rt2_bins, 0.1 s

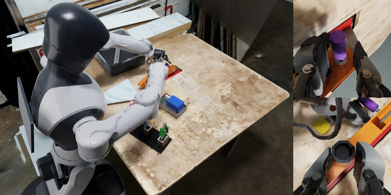R 607 220 105, 50 65 -56, 78 -63 -4, 29. L 717 279 51, 66 -27 -70, 74 9 67, 28. Camera -51 -719 1037, 35 59 -73, 86 -51 0

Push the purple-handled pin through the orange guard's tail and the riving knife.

0 128 128 128 128 128 128 255 128 128 128 128 128 128 195
